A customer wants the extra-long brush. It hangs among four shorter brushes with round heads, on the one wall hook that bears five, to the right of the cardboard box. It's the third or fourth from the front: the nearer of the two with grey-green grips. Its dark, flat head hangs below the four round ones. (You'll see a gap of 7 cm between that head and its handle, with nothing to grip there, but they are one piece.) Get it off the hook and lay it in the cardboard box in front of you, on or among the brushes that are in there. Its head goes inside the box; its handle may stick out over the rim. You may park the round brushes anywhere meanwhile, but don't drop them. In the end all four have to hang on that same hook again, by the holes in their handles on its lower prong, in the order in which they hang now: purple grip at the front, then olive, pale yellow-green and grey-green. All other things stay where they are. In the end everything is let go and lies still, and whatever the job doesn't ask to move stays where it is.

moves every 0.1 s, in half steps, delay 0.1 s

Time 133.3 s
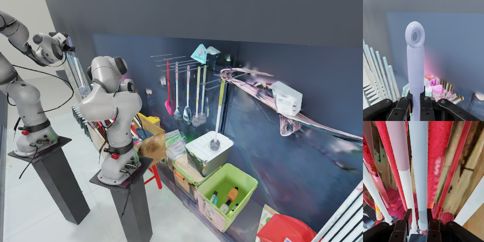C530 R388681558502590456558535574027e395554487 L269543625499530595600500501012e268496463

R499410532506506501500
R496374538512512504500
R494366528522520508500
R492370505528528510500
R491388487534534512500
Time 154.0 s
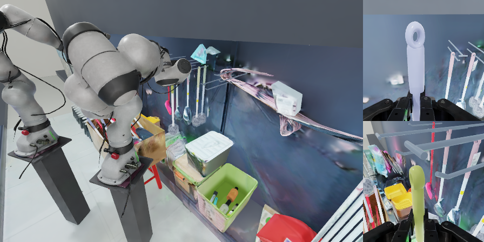C530 R484582516479548585597500524016e449523358 L397543575572530562565500424012e276496468

hold
R502502496
R502502496
hold
hold
hold
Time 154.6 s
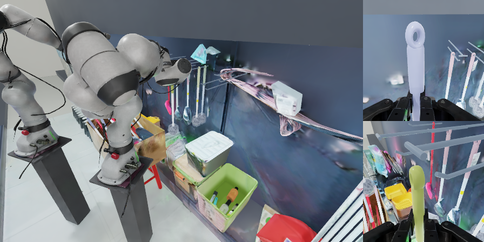C530 R485582515479548585597500523016e449523358 L397543575572530562565500424012e276496468

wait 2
R503500501
R508498502
R513498506
R518498510
R522500516
R524502523
R527506528
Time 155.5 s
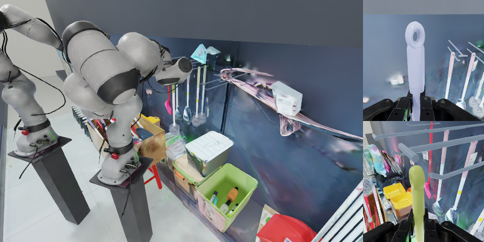C530 R487582516480549585597500523016e450522360 L397543575572530562565500424012e276496468

R529512531
R531514533
R533516533
R543512541
R553510549
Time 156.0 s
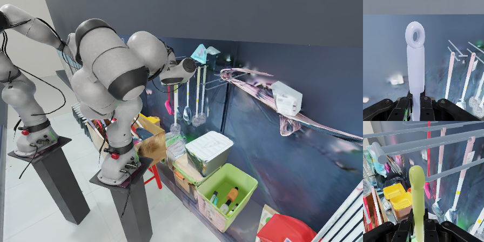C530 R491583520478549585597502524016e456521365 L397543575572530562565500424012e276496468

R568508561
R577508572503500493490
R574508567503502493490
R571508566503502493490
R567508559501502494490
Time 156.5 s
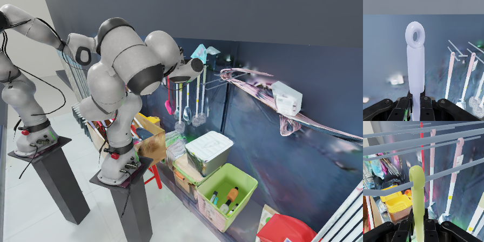C530 R501583530478548585597502524016e466521373 L397543575572530562565500424012e276496468

R562510553501502494490
R555510545
R541510533
R535512528
R530512524
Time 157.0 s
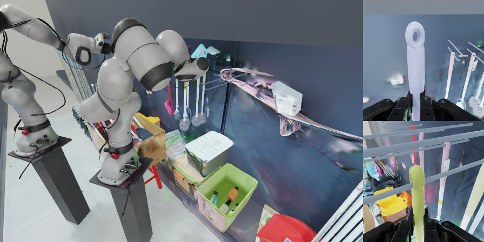C530 R508583536479547585597502523016e472521380 L397543575572530562565500424012e276496468

R529514522
R527514523
R524514523
R524514523
R523516521
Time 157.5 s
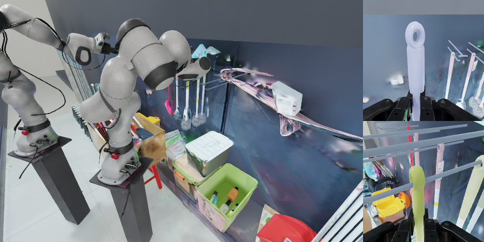C530 R511583539479547586597501523016e474521383 L397543575572530562565500424012e276496468

R520516516
R515516512
R511514510
R509514506
R507516507
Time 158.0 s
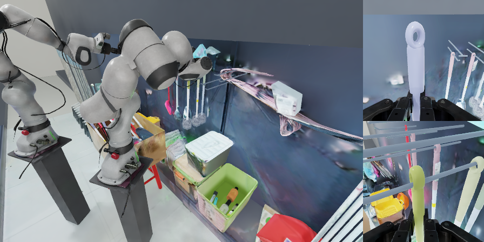C530 R513583540480547586597501523016e475521385 L397543575572530562565500424012e276496468

R506514506
R503508505
R502504503
hold
hold
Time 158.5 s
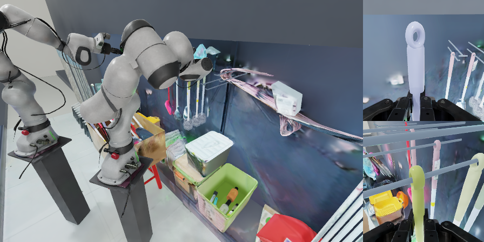C530 R514585541479548585597500524016e476521386 L397543575572530562565501424012e276496468

hold
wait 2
R501500497502500499522
R501500497502500499522
R499500498500500500522
R499500498501500502513
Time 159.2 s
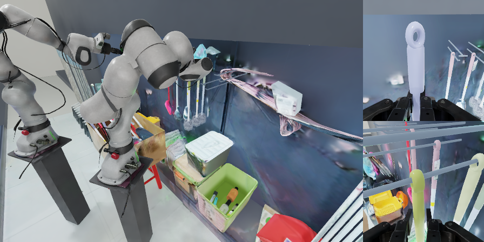C530 R514585541479548585597499524029e476521387 L397543575572530562565501424012e276496468

hold
hold
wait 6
R503486479 L519500481499506498490
R509476459 L536500463499510498490
R511464440 L556500443499514498490
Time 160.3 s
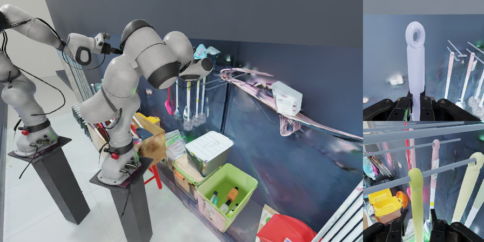C530 R515584540480547586597500523038e475521385 L399543573573530561564501423012e276496468

R509458430 L566500433499516498490
R506458427 L572500430499516498490
R494474447 L556500450499512498490
R494476449 L557500451496512498490
R491478449 L564500452496512498490
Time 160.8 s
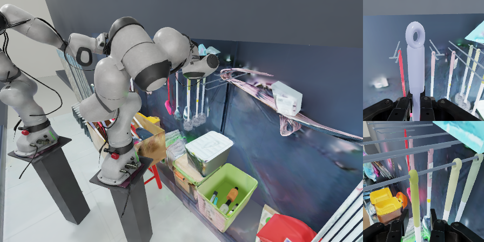C530 R520577528480546587597500522038e468520377 L409543561579530553556502417012e277496468

R494474442 L574500445496514498490
R495478451 L564500459499510498490
R495478448 L571502459499510498490
R496476446 L577504457499510498490
R494472439 L586506449498512497490
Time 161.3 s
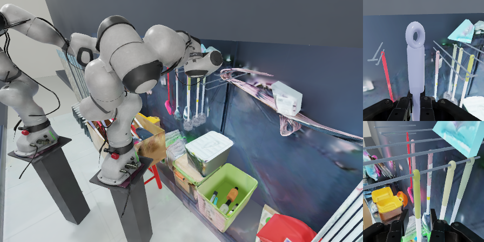C530 R522572519480546587597499523038e462519371 L418543550583531547548502413012e279496468

R494478449 L575504461496510498490
R495476448 L579506461496508498490
R497476447 L583506459498508497490
R498472442 L590506451498510497490
R498476453 L579508463495506496490
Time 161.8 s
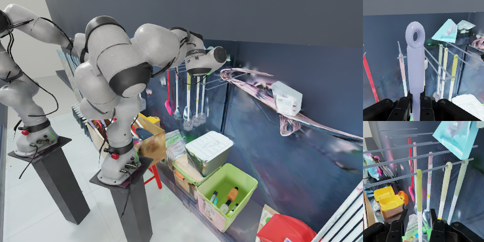C530 R523567510480545587597498523038e457520366 L428543541586531541542502409012e283496469

R497484469 L582508464495506496490
R494494487 L585510462495506496490
R491500497494500502500 L592510455495506496490
R489502502494500502500 L580510465495504496490
R489502502494500502500 L583512463496506498490
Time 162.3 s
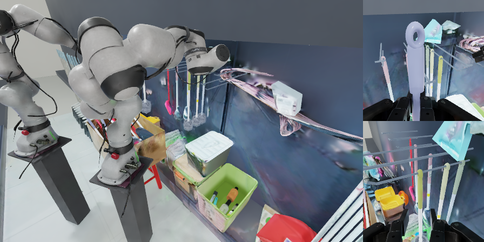C530 R524564505480545587597498523038e453521363 L441544530589531534536501407012e291497469

R491504501492500503500 L586514464498506497490
R493504500494500502500 L593514459498508497490
R494504499 L579514468
R497502499 L584514465499506498490
L588514463496506498490
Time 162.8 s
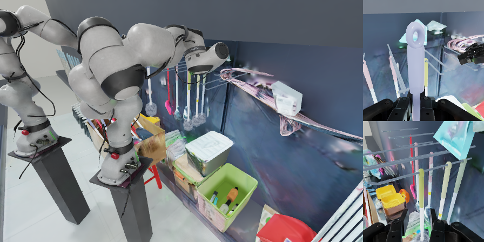C530 R523564505480547586597499523038e453521363 L452545521591531529530501405012e298498470

L595514455497506499490
L581514467
L584516465498506497490
L587520461498506497490
L594522458498508497490
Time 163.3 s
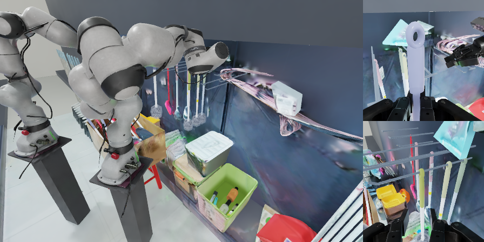C530 R523564505480547586597500523038e453521363 L463546511592531524525501403012e306500469

L581520467
L583536473
L583552477
L587568477
L574558486
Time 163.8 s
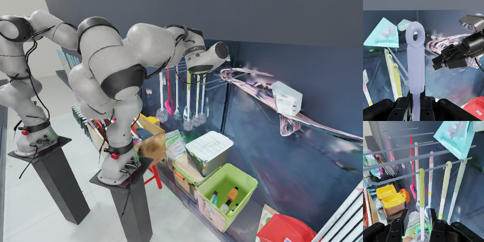C530 R523564505480547586597500523038e453521363 L473549504593531521521501402012e314504469

L565568498501492497490
L555578515500488496490
L552590521501484494490
L544576520502488492490
L538582526502492492490
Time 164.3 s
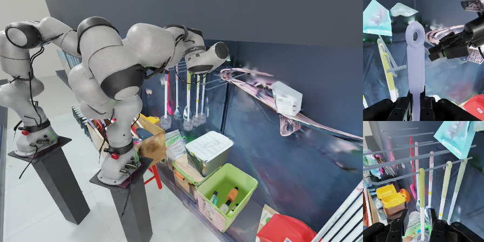C530 R523564505480547586597500523038e453520363 L481563501591534524525500403012e325510466

L529584534502496492490
L523584543500498493490
L519576540499500491490
L523564540497500492490
L526552536496502491490
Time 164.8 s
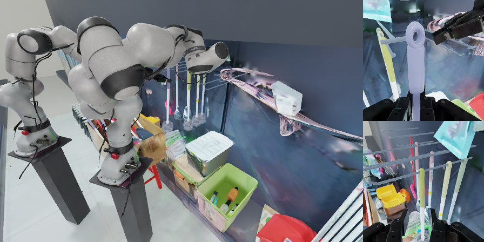C530 R523564505480547586597500523038e453520363 L483576506591533525525503403012e333516468

L527540530495502492490
L527534528493502490490
L525530527493500490490
L522530524495500492490
L521530522495500492490
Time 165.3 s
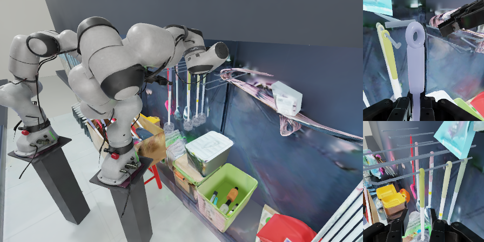C530 R523564505480547586597500523038e453520363 L485580509591533524524503403012e336519471

L520530520493502490490
L520530520493502490490
L517526520493500490490
L515522516493500490490
L514518510493500490490
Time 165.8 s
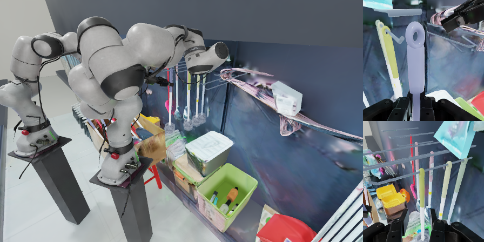C530 R523564505480547586597500523038e453520363 L486583512592533523523504403012e337521474

L513516506492500491490
L512514507493500493490
L510514508493500493490
L509514511496498493490
L508512509497498495490
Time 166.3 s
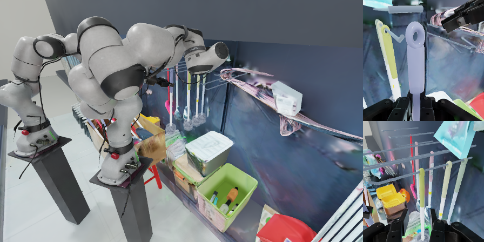C530 R523565505480547586597500523038e453520363 L487584512592531522523501403012e338522475

L507506503
L503500498
L501494497
L499494498
L496496500
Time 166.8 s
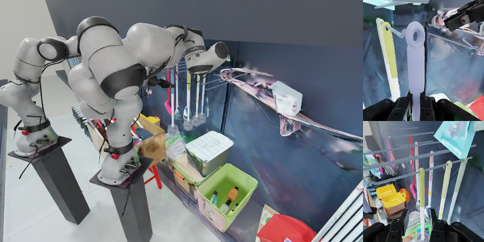C530 R523565505480547586597500523038e453520363 L489585512593530522523500403012e340524476

L494500499
L494500499
L494500499
L499500506
L504500509
L510500515
L517500520
L523504521
L529508522
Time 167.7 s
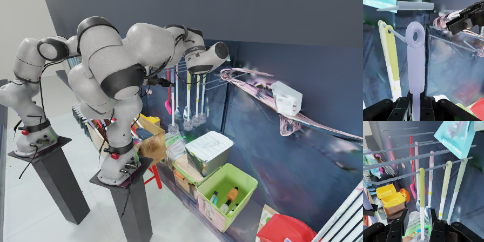C530 R523565505480547586597499523038e453520363 L489584514593529523524500403012e340525477

L533516522
L536520522
L538522523
L538522523
L541520526500496500490
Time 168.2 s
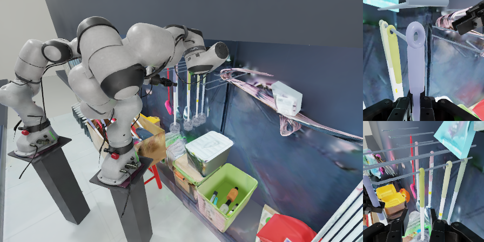C530 R523565505480547586597499523038e453520363 L493585518593530523524500403012e343528479

L542518528500492500490
L536516522500492500490
L533514522500488500490
L531510518500488500490
L529510519502486499490
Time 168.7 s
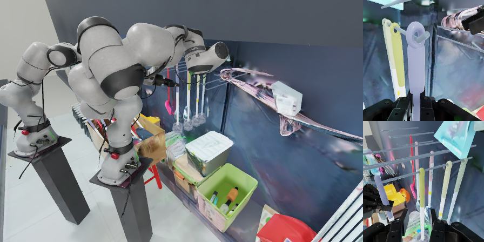C530 R523565505480547586597499523038e453520363 L497586522592528527528499404012e346533478

L527508520503486501490
L527510520504486500490
L526510519504488500490
L522510516506490501490
L518510512504494502490
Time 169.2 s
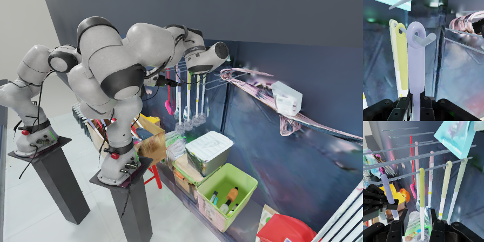C530 R523565505480547586597499523038e453520363 L500586524591526533535498406012e349537473

L514508510504496502490
L512506507
L509506506
L508506505
L507506503
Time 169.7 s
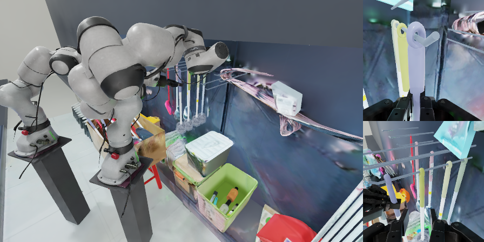C530 R523565505480547586597499523038e453520363 L501587525590526535536499407012e351539472

L506506501
L503504498
hold
hold
hold
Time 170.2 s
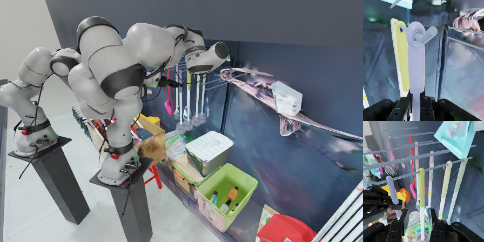C530 R523565505480547586597499523038e453520363 L502587525590527535537500407012e351540471

hold
hold
L500498500500500500527
L500498500500500500527
L500498500500500500526
L499500498500500500516
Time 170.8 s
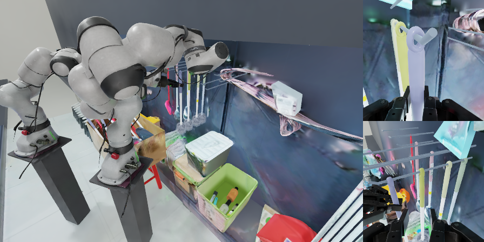C530 R523565505480547586597499523038e453520363 L502587525590526535537500407031e351540471

L497504499499500503507
L497506499
L497504499
L497502499
hold
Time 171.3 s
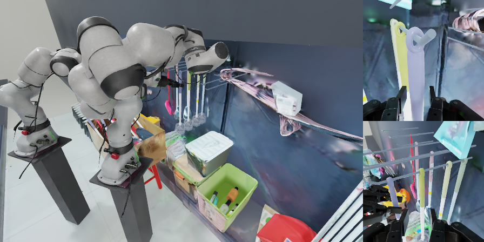C530 R523565505480547586597499523038e453520363 L502587525590527535536500407038e351540471

hold
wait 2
L480494494
L461490487
L435480477
L413468468
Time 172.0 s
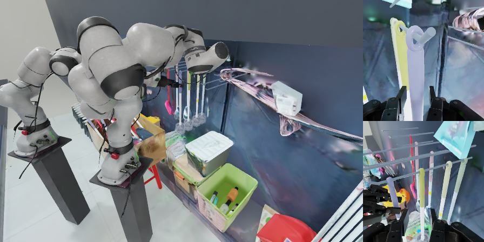C530 R523564505480547586597499523038e453520363 L500587525589528535537500407038e350537471

L421472470
L410456468497504507500
L403440467496508512500
L393418464493512519500
L387406458492516524500
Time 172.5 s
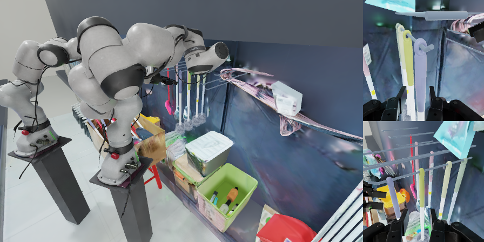C530 R523564505480547586597499523038e453520363 L490580522589529535536500407038e342526469

L410430463492516522500
L431458471495512515500
L455490479498508508500
L475510480499506506500
L489514483499506503500
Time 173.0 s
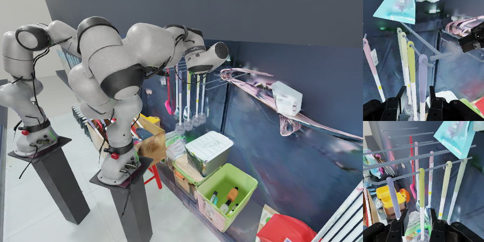C530 R523564505480547586597499523038e453520363 L478569519587539529532499405038e327511470

L494508487
L495496496
L496490500
L496488500
L498492497
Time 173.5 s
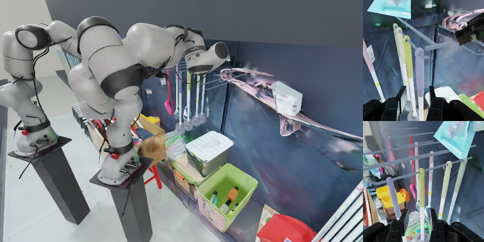C530 R523564505480547586597499523038e453520363 L477570517588540527529501404038e326511471

L501496497
hold
hold
hold
hold
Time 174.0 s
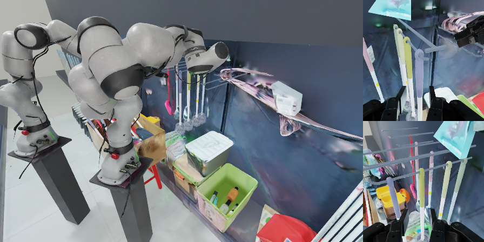C530 R523564505480547586597499523038e453520363 L477570517588539527530499404038e325510471

hold
hold
hold
hold
hold
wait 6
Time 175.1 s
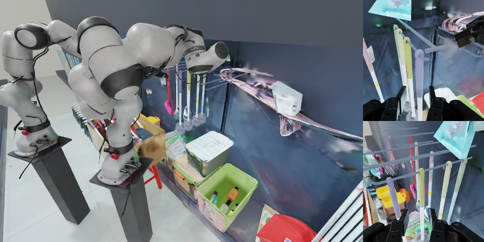C530 R523564505480547586597499523038e453520363 L477570517588539527530499404038e325510471

done
